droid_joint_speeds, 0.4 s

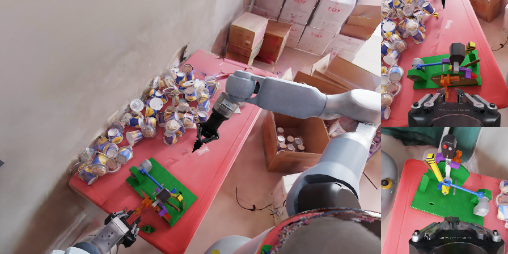R joints -118 6 90 110 31 2 -68, 379 -292 198, 21 60 -77, 95 7 32, 0. L joints -83 -48 110 -124 -73 17 21, 385 5 229, 20 -56 -81, -95 11 -31, 20. Camera 149 61 906, 34 -50 -80, -82 -57 0

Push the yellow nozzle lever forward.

[-0.02, 0.14, 0.00, 0.77, -0.04, -0.49, 0.25, 1.00, -0.05, 0.37, 0.15, 0.10, 0.28, -0.15, 0.26, 0.80]
